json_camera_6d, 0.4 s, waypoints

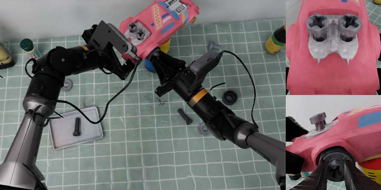R 40 -92 792, -67 -71 22, 70 -50 51, 19. L -47 -117 785, 57 -27 77, 66 71 -24, 93. Camera 953, 0 -32 -95
{"right": {"position": [0.040, -0.092, 0.792], "rotation": [0.249, -0.496, -0.832, 0.699, -0.503, 0.509], "gripper": 0.019}, "left": {"position": [-0.047, -0.117, 0.785], "rotation": [0.484, -0.647, -0.589, 0.661, 0.712, -0.239], "gripper": 0.093}}

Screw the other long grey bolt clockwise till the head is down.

{"right": {"position": [0.041, -0.090, 0.797], "rotation": [0.713, -0.701, 0.001, 0.162, 0.166, 0.973], "gripper": 0.016}, "left": {"position": [-0.047, -0.117, 0.785], "rotation": [0.484, -0.648, -0.589, 0.661, 0.711, -0.239], "gripper": 0.082}}
